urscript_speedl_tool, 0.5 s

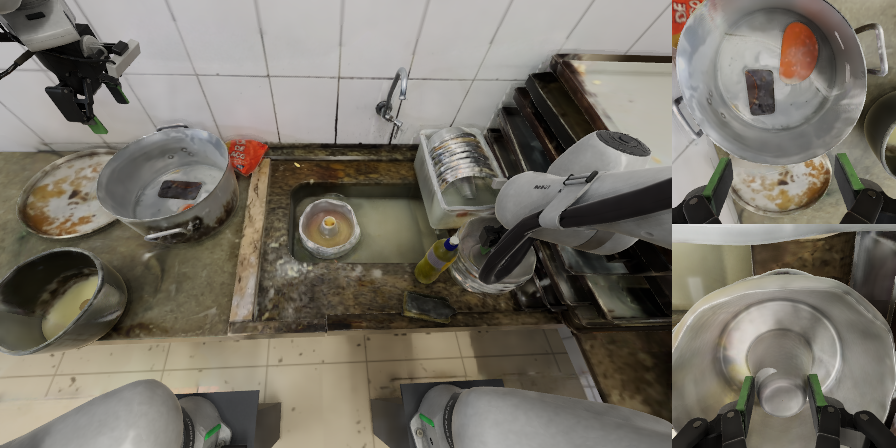R 423 597 300, 1 100 0, 100 -1 5, 51. L -440 393 479, -1 100 0, -5 0 -100, 90. Camera 864, 4 86 52, 100 -5 0

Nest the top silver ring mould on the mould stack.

speedl(in_tool([-0.001, 0.001, -0.012, 0.02, 0.00, 0.00]), a=5) # right
rq_move(74) # right
speedl(in_tool([0.000, 0.000, 0.000, 0.00, 0.00, 0.00]), a=5) # left
rq_move(1) # left
